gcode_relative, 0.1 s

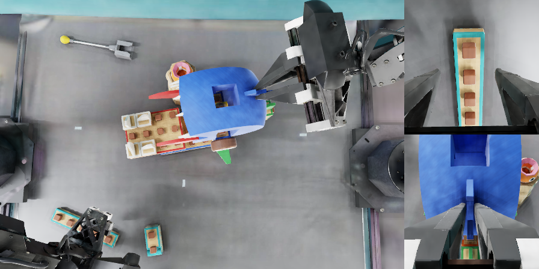R 108 -117 285, -13 71 -69, 98 19 2, 6. L -166 202 54, -2 0 -100, -93 36 2, 51. Camera -13 -23 721, 12 0 -99, 2 -100 0

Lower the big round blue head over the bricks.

T1 G91 G1 X0.0 Y0.0 Z-1.9 A0.0 B0.0 C0.0 S0.0
T2 G91 G1 X0.0 Y0.0 Z0.0 A0.0 B0.0 C0.0 S49.1
